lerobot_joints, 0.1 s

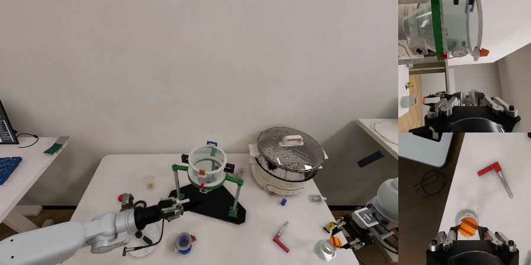R joints -55 8 6 97 -8 6 -73, 359 -476 123, 3 6 -100, 96 26 5, 37. L joints 12 -32 64 -98 -133 19 45, 408 6 291, 23 -96 13, -8 12 99, 25. Camera 100 -9 833, 76 2 -65, 2 -100 -1
{"right_j1.pos": -54.7, "right_j2.pos": 7.6, "right_j3.pos": 6.2, "right_j4.pos": 96.5, "right_j5.pos": -8.3, "right_j6.pos": 6.2, "right_j7.pos": -72.5, "right_grip.pos": 42, "left_j1.pos": 12.1, "left_j2.pos": -32.3, "left_j3.pos": 63.7, "left_j4.pos": -98.3, "left_j5.pos": -132.6, "left_j6.pos": 19.3, "left_j7.pos": 44.9, "left_grip.pos": 28}

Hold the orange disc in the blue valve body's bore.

{"right_j1.pos": -52.5, "right_j2.pos": 8.9, "right_j3.pos": 7.1, "right_j4.pos": 99.6, "right_j5.pos": -7.8, "right_j6.pos": 4.2, "right_j7.pos": -75.0, "right_grip.pos": 0, "left_j1.pos": 9.0, "left_j2.pos": -32.2, "left_j3.pos": 63.2, "left_j4.pos": -101.2, "left_j5.pos": -133.2, "left_j6.pos": 18.7, "left_j7.pos": 37.4, "left_grip.pos": 27}
